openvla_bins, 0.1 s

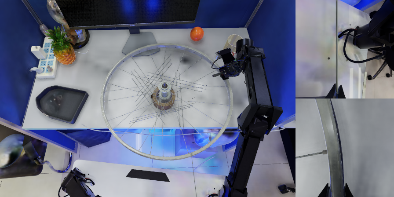R 362 -113 935, -8 15 99, 94 -31 12, 13. L 174 428 635, 47 -11 87, 83 -27 -48, 1. Camera 886, -2 -41 -91

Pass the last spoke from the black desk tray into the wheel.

128 128 128 128 128 128 0 128 119 132 127 122 131 0
